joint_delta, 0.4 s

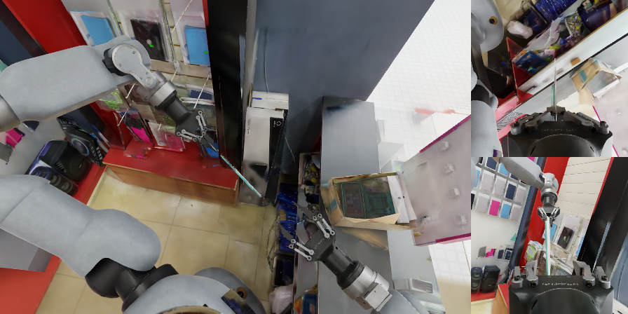R joints -121 -32 64 130 68 32 -12, 313 45 284, 10 99 -4, 95 -9 29, 61. L joints 46 42 4 -106 100 30 -75, 316 295 309, 14 -75 -65, 95 -8 30, 2. Camera 96 19 858, 38 34 -86, 67 -74 0

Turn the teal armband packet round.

R418420590494495474579499 L500500500500500500500498
